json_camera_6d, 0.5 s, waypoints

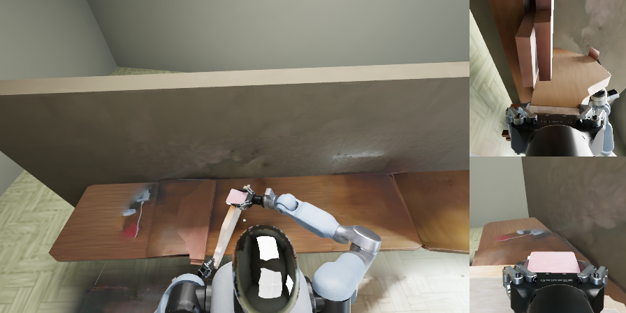R -3 224 1265, -87 -3 50, 37 -70 61, 91. L -95 549 1228, 70 -59 41, -7 -62 -78, 87. Camera 1346, -2 -62 -79
{"right": {"position": [-0.003, 0.224, 1.265], "rotation": [-0.332, -0.709, -0.623, 0.370, -0.705, 0.606], "gripper": 0.091}, "left": {"position": [-0.095, 0.549, 1.228], "rotation": [-0.712, -0.516, 0.476, -0.068, -0.624, -0.778], "gripper": 0.087}}

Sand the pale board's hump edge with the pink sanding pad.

{"right": {"position": [0.003, 0.220, 1.276], "rotation": [-0.204, -0.909, -0.364, 0.359, -0.415, 0.836], "gripper": 0.050}, "left": {"position": [-0.095, 0.549, 1.228], "rotation": [-0.712, -0.516, 0.477, -0.068, -0.625, -0.778], "gripper": 0.046}}
